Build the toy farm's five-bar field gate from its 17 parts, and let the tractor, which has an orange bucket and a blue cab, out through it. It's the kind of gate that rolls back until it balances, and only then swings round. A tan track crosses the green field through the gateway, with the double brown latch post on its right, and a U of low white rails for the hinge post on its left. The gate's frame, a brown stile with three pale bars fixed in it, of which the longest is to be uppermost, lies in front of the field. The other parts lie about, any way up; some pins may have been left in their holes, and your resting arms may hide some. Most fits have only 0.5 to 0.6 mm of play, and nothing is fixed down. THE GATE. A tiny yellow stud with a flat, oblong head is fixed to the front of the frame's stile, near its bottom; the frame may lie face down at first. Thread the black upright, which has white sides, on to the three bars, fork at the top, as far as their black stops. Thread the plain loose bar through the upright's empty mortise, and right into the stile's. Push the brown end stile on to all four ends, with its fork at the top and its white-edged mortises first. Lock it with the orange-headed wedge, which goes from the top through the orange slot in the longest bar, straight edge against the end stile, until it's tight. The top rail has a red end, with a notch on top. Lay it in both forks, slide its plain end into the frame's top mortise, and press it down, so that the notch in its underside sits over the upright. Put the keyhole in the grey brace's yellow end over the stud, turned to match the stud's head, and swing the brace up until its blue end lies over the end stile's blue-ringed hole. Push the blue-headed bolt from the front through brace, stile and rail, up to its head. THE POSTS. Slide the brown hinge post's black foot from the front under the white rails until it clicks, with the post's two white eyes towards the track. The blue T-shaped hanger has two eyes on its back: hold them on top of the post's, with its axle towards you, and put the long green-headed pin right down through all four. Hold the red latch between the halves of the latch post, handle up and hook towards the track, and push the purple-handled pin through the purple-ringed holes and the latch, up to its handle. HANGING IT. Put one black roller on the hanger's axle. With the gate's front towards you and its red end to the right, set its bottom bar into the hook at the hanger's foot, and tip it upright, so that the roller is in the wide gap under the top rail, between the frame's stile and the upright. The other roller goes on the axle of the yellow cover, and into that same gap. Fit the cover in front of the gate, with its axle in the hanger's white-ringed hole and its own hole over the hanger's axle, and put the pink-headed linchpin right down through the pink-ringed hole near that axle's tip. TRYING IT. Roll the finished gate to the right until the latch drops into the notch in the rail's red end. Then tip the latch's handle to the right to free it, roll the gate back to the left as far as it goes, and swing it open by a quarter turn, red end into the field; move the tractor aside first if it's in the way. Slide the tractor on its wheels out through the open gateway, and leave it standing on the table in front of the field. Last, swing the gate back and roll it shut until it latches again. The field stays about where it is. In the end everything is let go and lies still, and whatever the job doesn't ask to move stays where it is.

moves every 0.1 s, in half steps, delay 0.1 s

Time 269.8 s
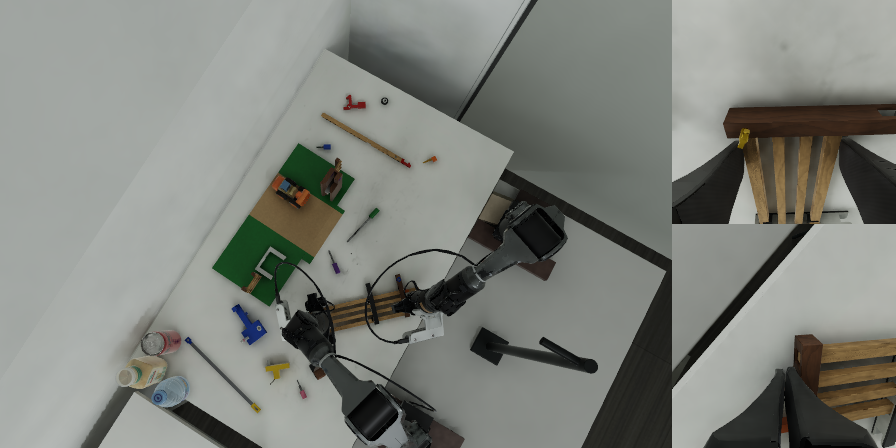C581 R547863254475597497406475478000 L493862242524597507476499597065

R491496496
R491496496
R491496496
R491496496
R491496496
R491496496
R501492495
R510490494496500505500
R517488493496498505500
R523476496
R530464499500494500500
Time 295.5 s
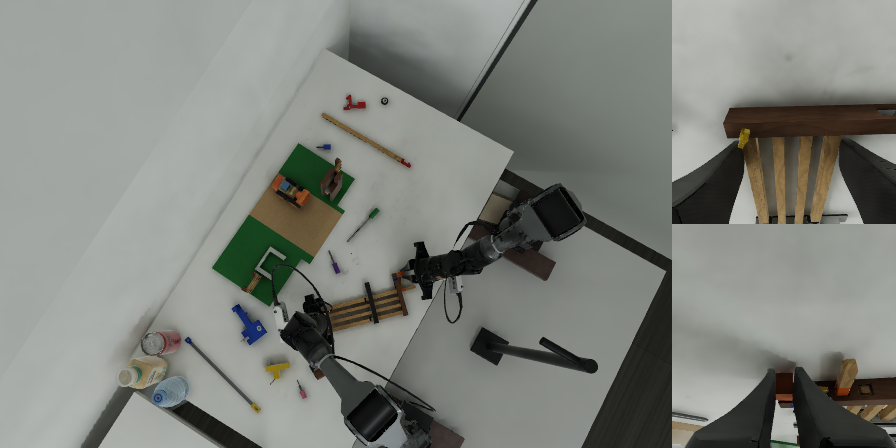C581 R543861272450587493513499401011 L492862241523597507473499596065

R493498509498508501491 L512502505
R493498509498508501491 L512502505
R492498507498506501491 L512502505
R492498507498506501491 L512502505
R492498507498506501491 L512502505
R492498507498506501491 L512502505
R492498507498506501491 L512502505
R493500509498506501491 L512502505
R492498507498506501491 L512502505
R492498507498506501491 L512502505
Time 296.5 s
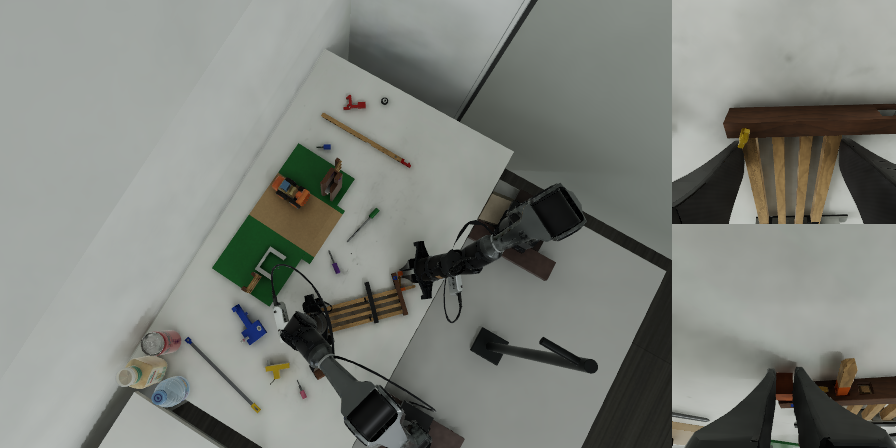C581 R542861273450587493513499401011 L491862241523597508473499596065

R494498506498506501491 L512502505
R492498507 L512502505
R491498505 L512502505
R490498503498502501491 L512502505
R488498503 L512502505
R488498495498498501491 L512502505
R489498490497498499491 L512502505
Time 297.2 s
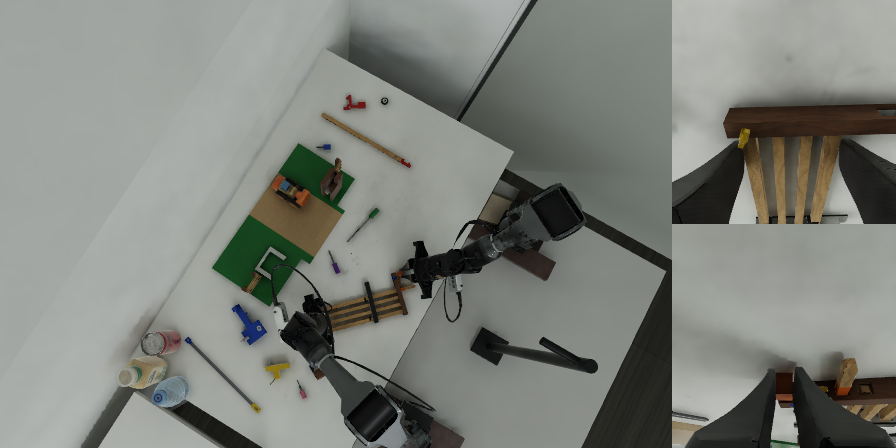C581 R542861273450587492514499401011 L491862241523597508473499596065

R489498490497502499491 L512502505
R491498489498504501491 L512502505
R494498485 L512502505
R493500481 L514502504499506498490
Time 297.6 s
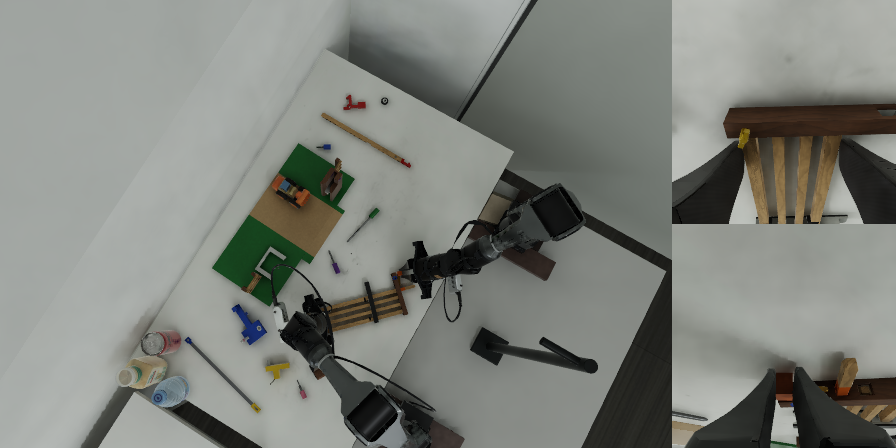C581 R542861273451587493514500401011 L491862241523597508473499596065

R494498478 L514500504499506498490
R495498475 L514502504499506498490
R496498477 L514502504499506498490
R494498478 L514502504499506498490
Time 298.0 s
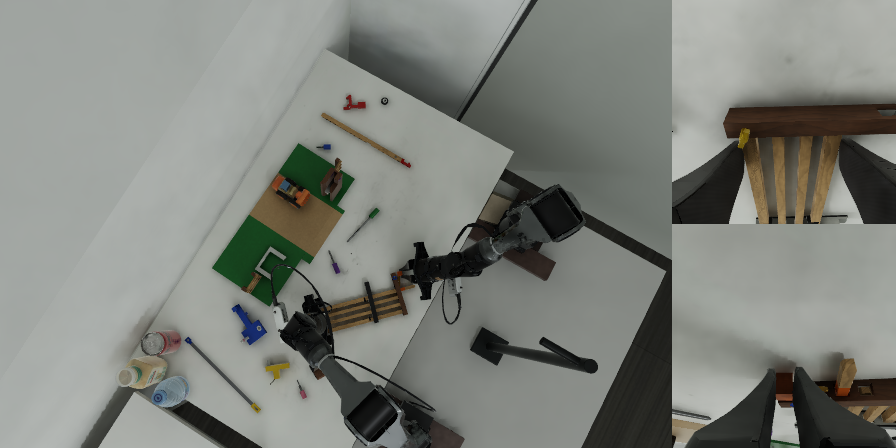C581 R542861273450587496512502401011 L491862241523597508473499596065

R494498478493498500491 L514502504501506497490
R494498478493498500491 L514502504499506498490
R494498478494498501491 L514502504499506498490
R494500478494498501491 L514502504499506498490
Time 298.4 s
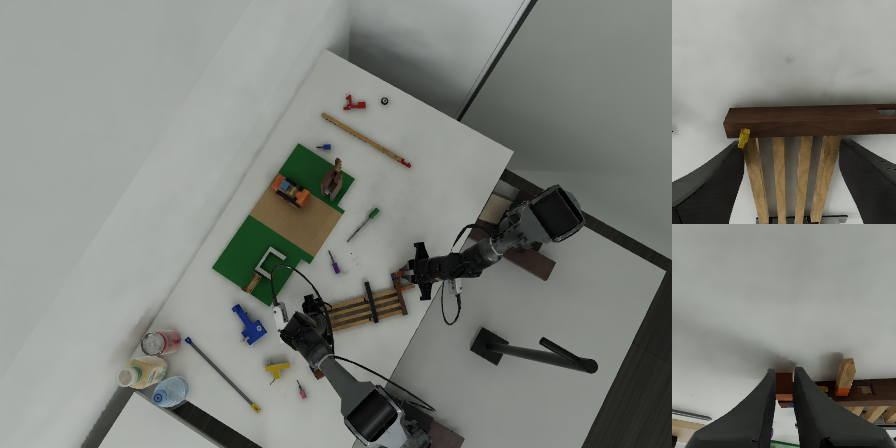C581 R542861273451587496511502401011 L491862241523597508473499596065

R494500478494498501491 L514502504499506498490
R494498478494496501491 L515502505499506498490
R494498478494496501491 L515502505500506496490
R494498478496496500491 L515502505500506496490
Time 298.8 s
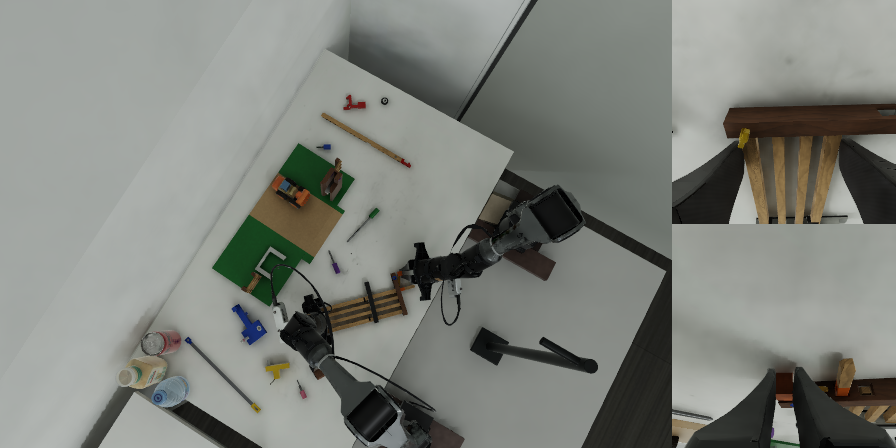C581 R542861273450587496510501401011 L491862241523597508473499596065

R494498478496496500491 L515502505499506498490
R494498478496496500491 L515502505499506498490
R494498478494496501491 L515502505500506496490
R494500478494496501491 L515502505500506496490
R494500482494496501491 L515502505499506498490
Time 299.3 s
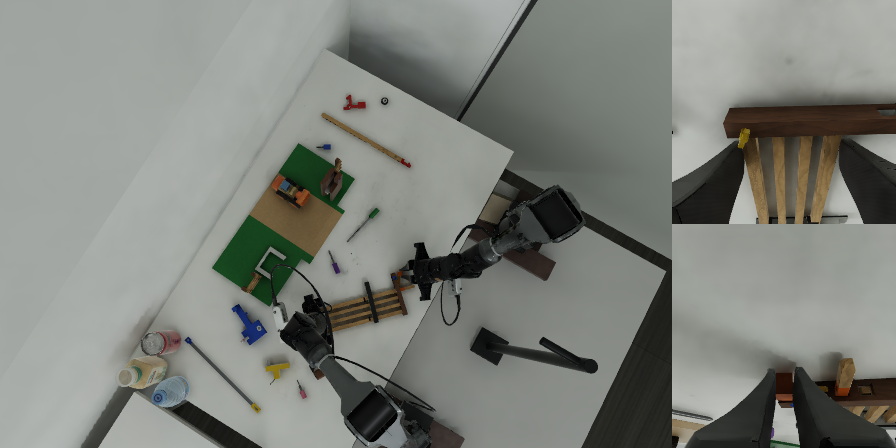C581 R542861273451587496510502401011 L491862241523597508473499596065

R494498485494496501491 L515502505499506498490
R495500487494494501491 L515502505500506496490
R496500489494494501491 L515502505500506496490
R498500492493496500491 L515502505499506498490
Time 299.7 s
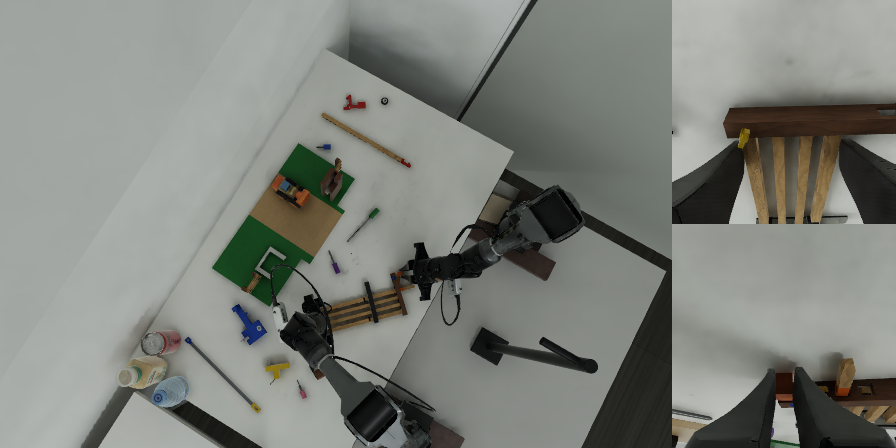C581 R542861273450587496511502401011 L491862241523597508473499596065

R497500495493496500491 L515502505498506497490
R498500497 L515502505500506496490
R498500501 L515502505500506496490
L515502505499506498490
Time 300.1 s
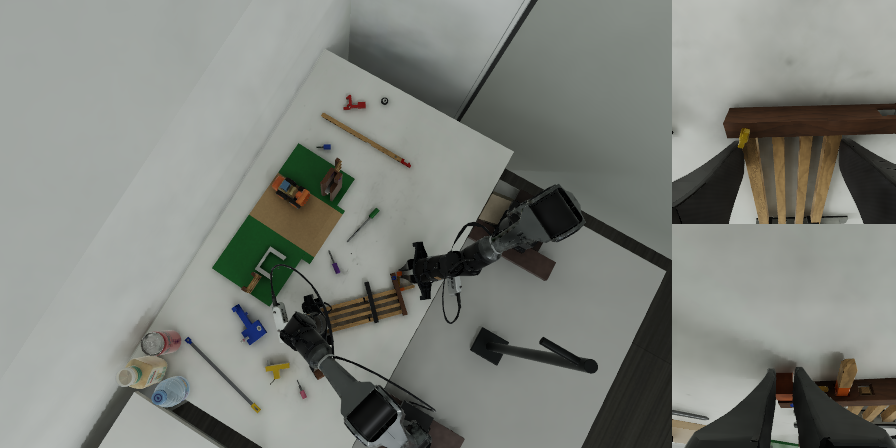C581 R542861273451587494513500401011 L491862241523597508473499596065

L515502505498506497490
L515502505500506496490
L515502505500506496490
L515502505498506497490
L515502505499506498490
L515502505500506496490
L515502505500506496490
L515502505498506497490
L515502505499506498490
L515502505500506496490
L515502505500506496490
L515502505498506497490
R495500503 L515502505499506498490
R492500507 L515502505500506496490
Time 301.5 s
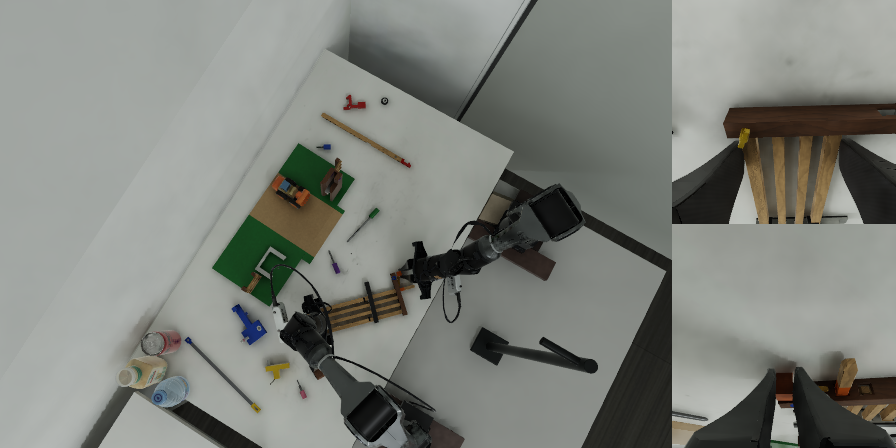C581 R542861273451587493513499401011 L491862241523597508473499596065

R490500511 L515502505500506496490
R488500514 L515502505498506497490
R489500513 L516502504498506497490
R492500510 L517502506500508496490
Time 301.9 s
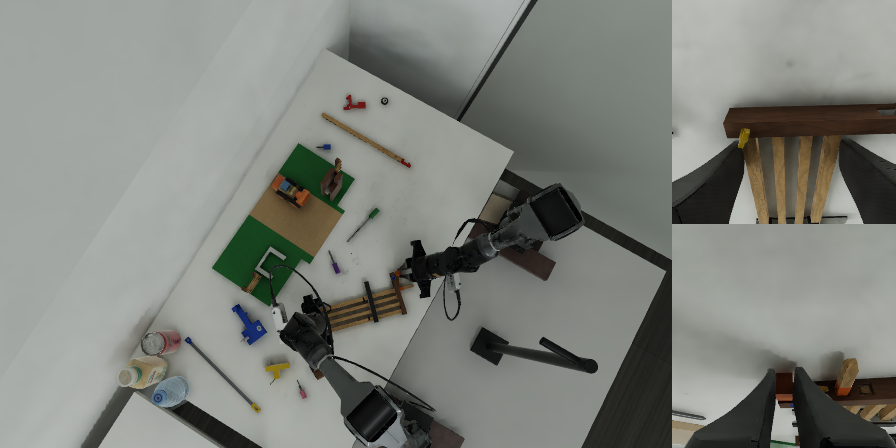C581 R541861273451587491516499401011 L491862241523597508472499596065

R493500509497506499491 L517502506500508496490
R493500509498506501491 L517502506500508496490
R493500509498506501491 L517502506500508496490
R495500508497508499491 L516502504498508497490
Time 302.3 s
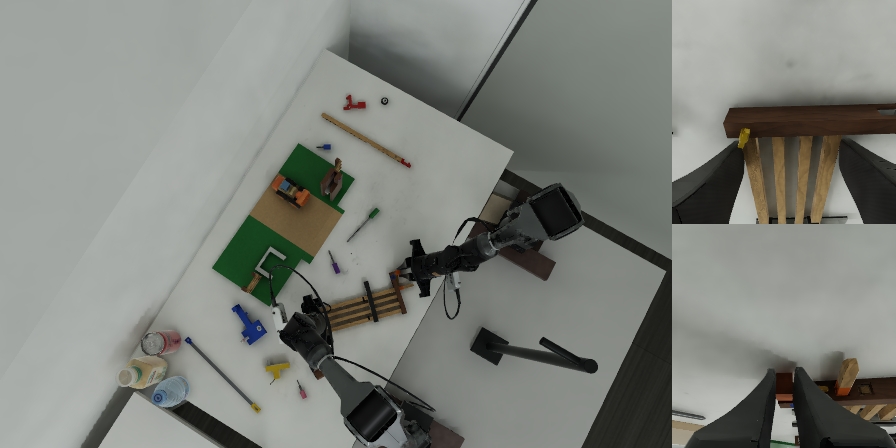C581 R541861273451587491517499401011 L491862241523597508471499596065

R495500508497508499491 L517502506500510496490
R494500506497508499491 L519502505500508496490
R494500506498508501491 L519502505500508496490
R494500506498506501491 L517502506500510496490
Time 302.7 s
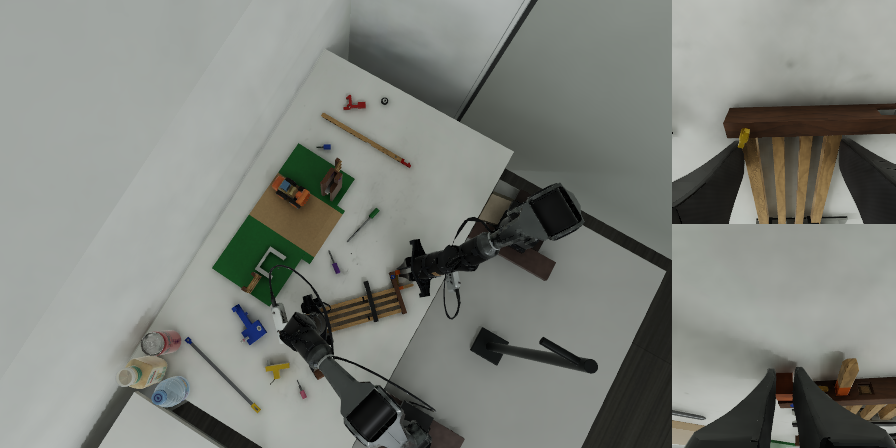C581 R541861273451587491517499401011 L491862241523597508471499596065

R495500508497508499491 L519502505498510497490
R494500506499506498491 L519502505500510496490
R494500506499506498491 L519502505500510496490
R494500506 L519502505500510496490
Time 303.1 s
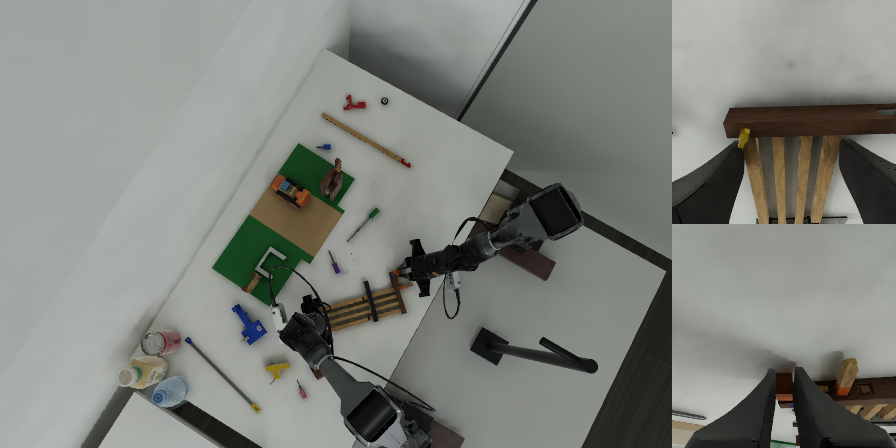C581 R541861274451587491516499401011 L491862241523597508471499596065

R494500506498506501491 L519502505500510496490
R494500506498506501491 L519502505500510496490
R496500505498508501491 L519502505498510497490
R496500505498506501491 L519502505500510496490
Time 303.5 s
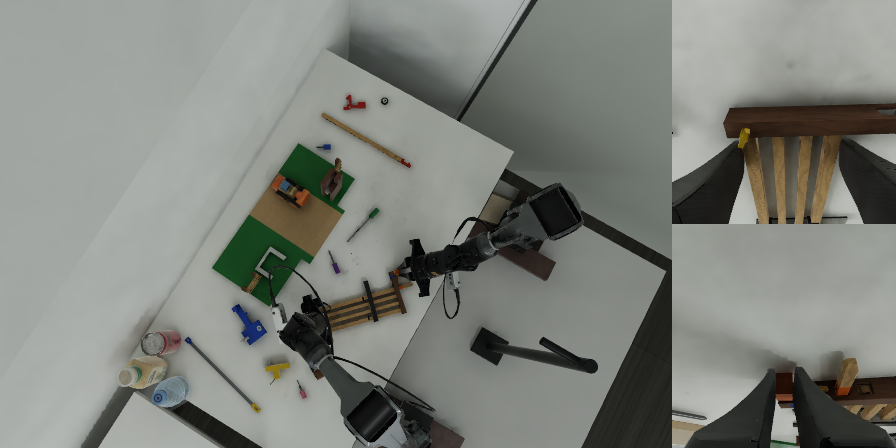C581 R540861274451587491516499401011 L491862241523597508471499596065

R496500505498506501491 L519502505500510496490
R496500505498506501491 L519502505500510496490
R496500505499506498491 L519502505500510496490
R496500505499506498491 L519502505500510496490
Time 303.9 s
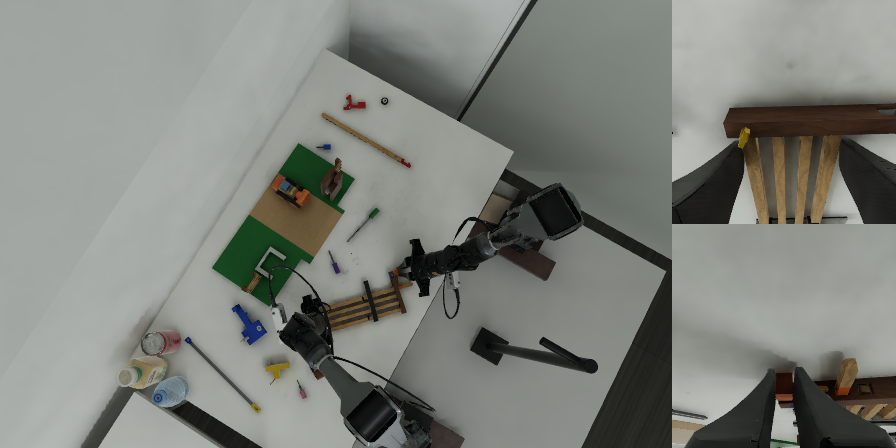C581 R540861274450586491516499401011 L490862241523597508471499596065

R496500505 L519502505500510496490
R496500505498506501491 L519502505500510496490
R495498503 L519502505500510496490
R495498503498506501491 L519502505500510496490
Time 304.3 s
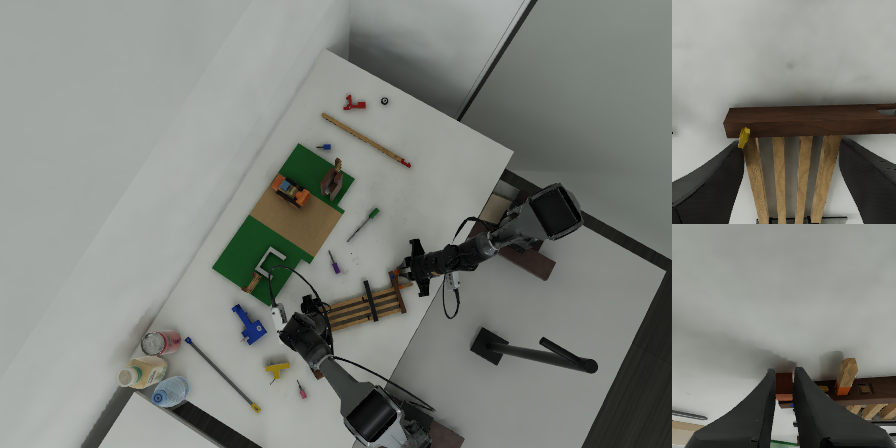C581 R540861274451587491516499401011 L490862241523597508471499596065

R495496499 L519502505500510496490
R492496495 L519502505500510496490
R495496491 L519502505500510496490
R496496486 L519502505500510496490
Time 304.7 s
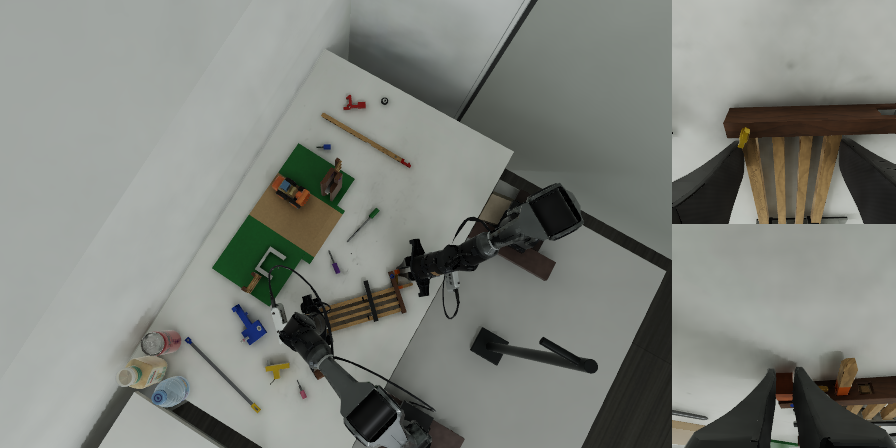C581 R540861274451587491516499401011 L490862241522597508471499596065

R497496483 L519502505500510496490
R497496483 L519502505500510496490
R497496479 L519502505500510496490
R499496475 L519502505500510496490
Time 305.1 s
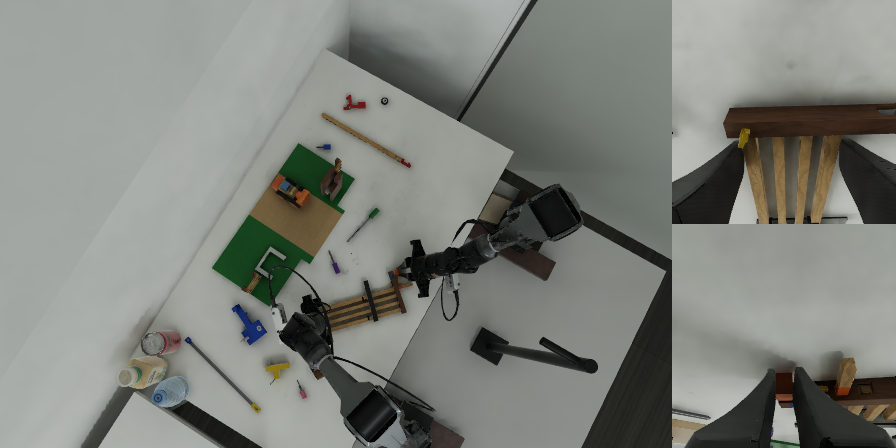C581 R540861274451587493514500401011 L490862241522597508471499596065

R497496476 L519502505500510496490
R497496476 L519502505500510496490
R496496477494498501491 L519502505500510496490
R496496477494498501491 L519502505500510496490
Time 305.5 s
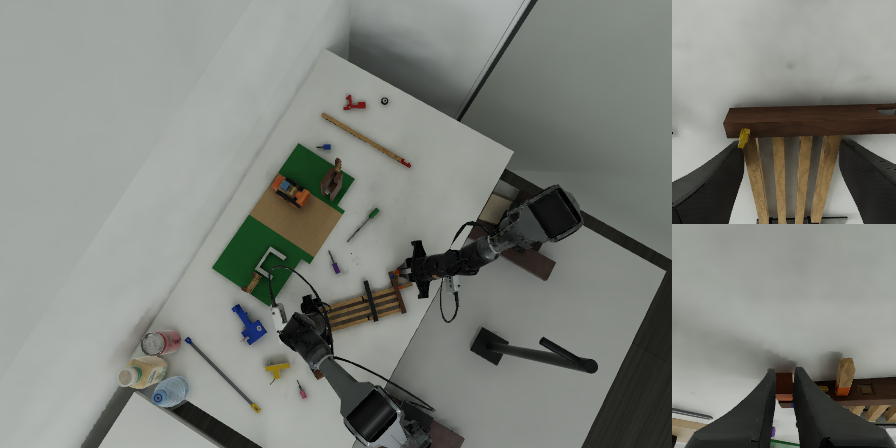C581 R541861274451587495512501401011 L490862241522597508471499596065

R496496477494498501491 L519502505500510496490
R496496477494498501491 L519502505500510496490
R496496477494496501491 L519502505500510496490
R496496477494496501491 L519502505500510496490
R496496477494496501491 L519502505500510496490
R496496477494496501491 L519502505500510496490
R496496477494496501491 L519502505500510496490
R496496477494496501491 L519502505500510496490
R496496477494496501491 L519502505500510496490
R496496481494496501491 L519502505500510496490
R495496484494496501491 L519502505500510496490
R495498487494496501491 L519502505500510496490
R496498489494496501491 L519502505500510496490
R497498490494496501491 L519502505500510496490
R496498493494496501491 L519502505500510496490
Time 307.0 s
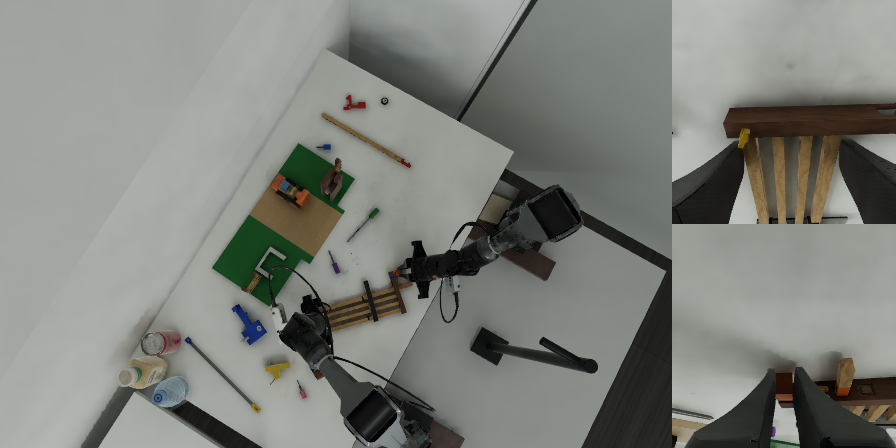C581 R541861274451587495511501401011 L490862241522597508471499596065

R496500498494496501491 L519502505500510496490
R496500500494498501491 L519502505500510496490
L519502505500510496490
L519502505500510496490
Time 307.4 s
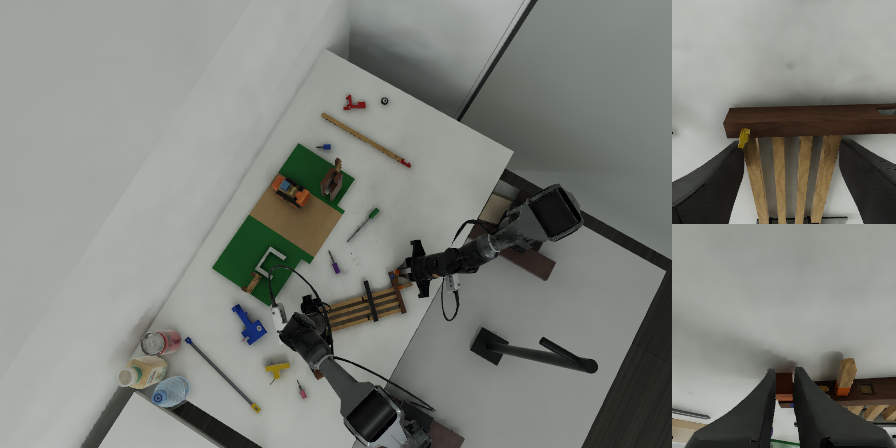C581 R540861274450587493514500401011 L490862241522597508471499596065

L519502505500510496490
L519502505500510496490
L519502505500510496490
L519502505500510496490
L519502505500510496490
L519502505500510496490
L519502505500510496490
L519502505500510496490
L519502505500510496490
L519502505500510496490
L519502505500510496490
R496498500 L519502505500510496490
R495498503 L519502505500510496490
R492498507 L519502505500510496490
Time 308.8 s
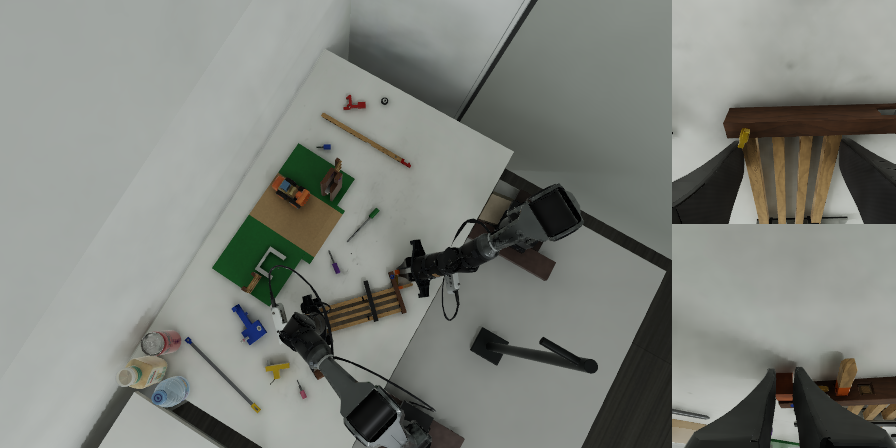C581 R540861274450586493514500401011 L490862241522597508471499596065

R491496508 L519502505500510496490
R490496511 L519502505500510496490
R489496513 L519502505500510496490
R491496512497506499491 L519502505498510497490
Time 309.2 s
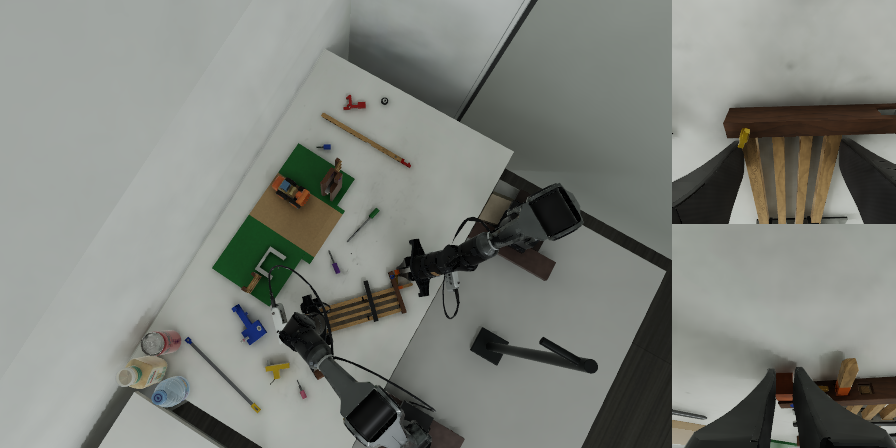C581 R540861274451587491517499401011 L490862241522597508471499596065

R490496511498508501491 L519502505500510496490
R492496510498508501491 L521502504500510496490
R492496510498508501491 L521502504500512496490
R492496510498508501491 L521502504500512496490
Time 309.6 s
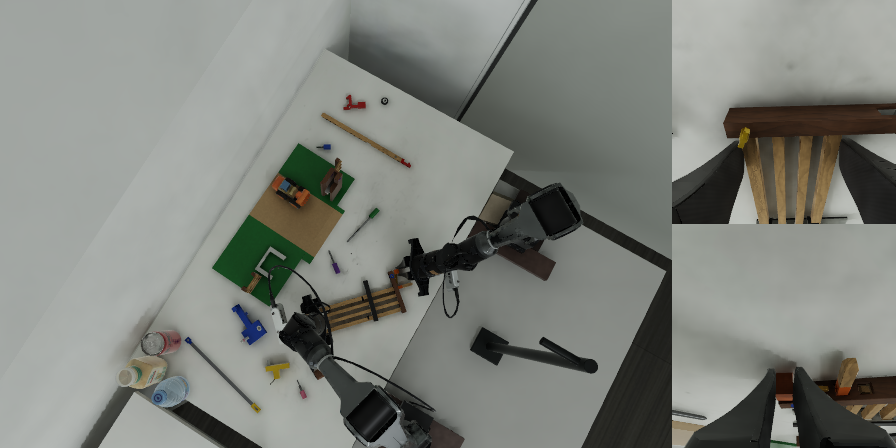C581 R540861274451587490517499401011 L490862241522597508470499595065

R492496510498508501491 L521502504500512496490
R492496510498508501491 L521502504500512496490
R493496509498508501491 L521502504500512496490
R494496506 L521502504500512496490
R495496503 L521502504500514496490
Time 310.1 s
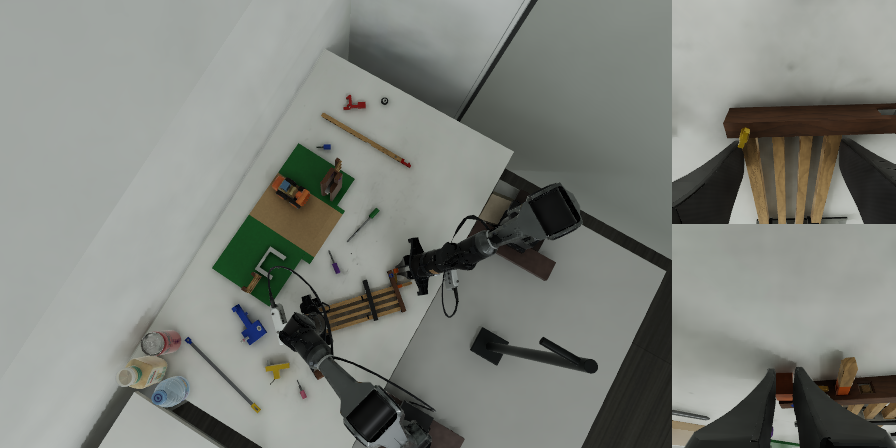C581 R540861275451587491516498401011 L490862241522597508469499595065

R495496503 L521502504500514496490
R495496503 L521502504500514496490
R495496503 L521502504500514496490
R495496503 L521502504500514496490
R495496503 L521502504500514496490
R495496503 L521502504500514496490
R495496503 L521502504500514496490
R495496503 L521502504500514496490
R494496501500502500491 L521502504500514496490
R493496500500500500491 L521502504500514496490
R490498499501496502491 L521502504500514496490
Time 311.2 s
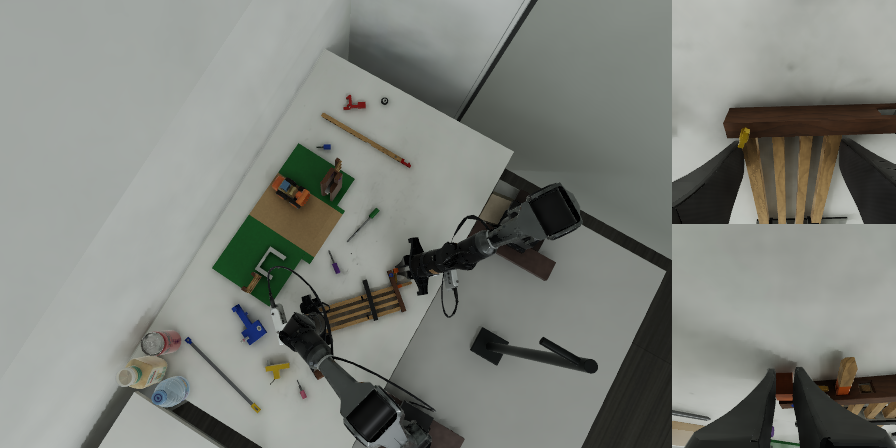C581 R540861275451587491515498401011 L490862241522597508469499595065

R489498497501494502491 L521502504500514496490
R490498492501494502491 L521502504500514496490
R492498486500492500491 L521502504500514496490
R494500485 L521502504500514496490
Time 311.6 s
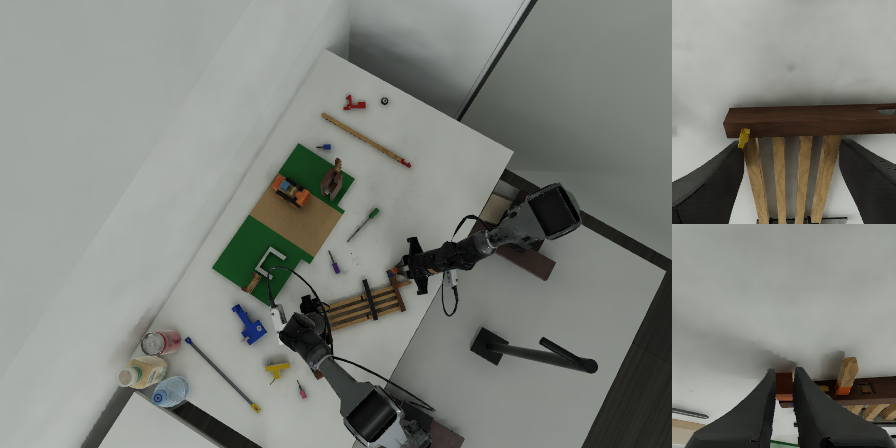C581 R539861275451587491518500402011 L490862241522597509469499595065

R495500484500498500491 L523502503500514496490
R498500480 L523502503500514496490
R499500475 L521502504500514496490
R500500472 L521502504500514496490
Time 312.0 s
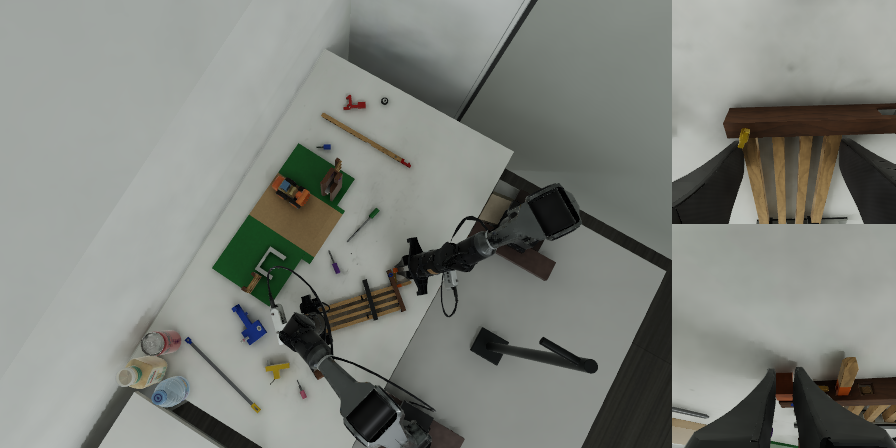C581 R539861275452587493517501401011 L490862241522597509469499595065

R501500469497494502491 L524502505500514496490
R498500473497494502491 L524502505500514496490
R498500473497492502491 L523502503500514496490
R498500473494492501491 L523502503500514496490
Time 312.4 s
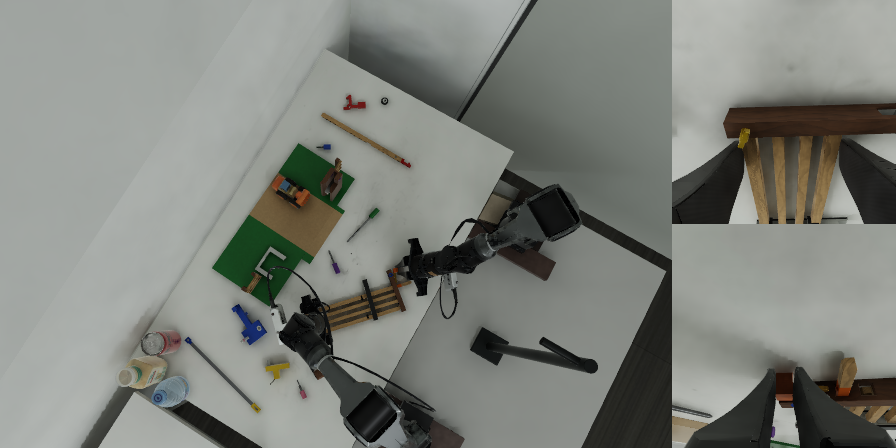C581 R539861275451587495515502401011 L490862241522597509469499595065

R498500473494492501491 L524502505500514496490
R498500473494492501491 L524502505500514496490
R498500473494492501491 L523502503500514496490
R498500473494492501491 L524502505500514496490
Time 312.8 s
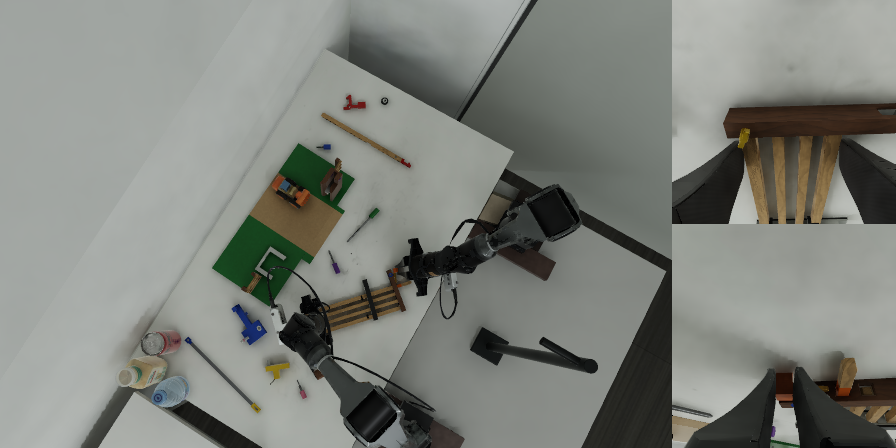C581 R539861275451587495515502401011 L490862241522597509469499595065

R500500472494492501491 L524502505500514496490
R499500470494490501491 L524502505500514496490
R498500473496490500491 L523502503500514496490
R498500473496492500491 L524502505500514496490
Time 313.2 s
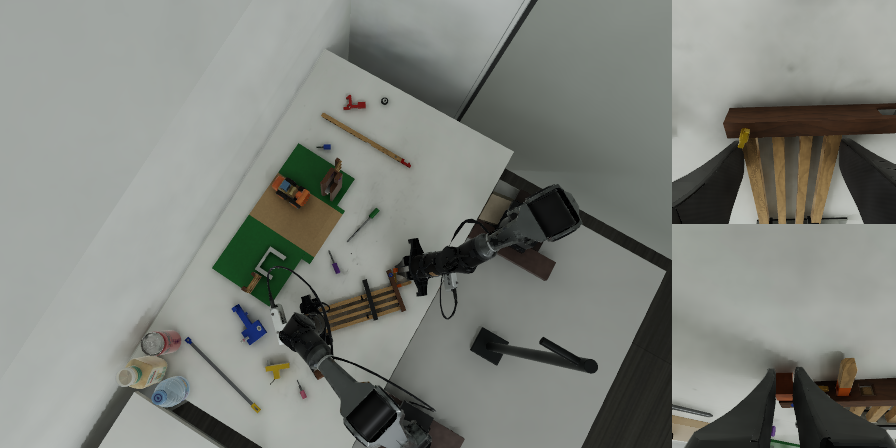C581 R539861275451587495515503401011 L490862241522597509469499595065

R498500473496490500491 L524502505500514496490
R498500473493492500491 L524502505500514496490
R497500476494492501491 L524502505500514496490
R498500478494492501491 L524502505500514496490
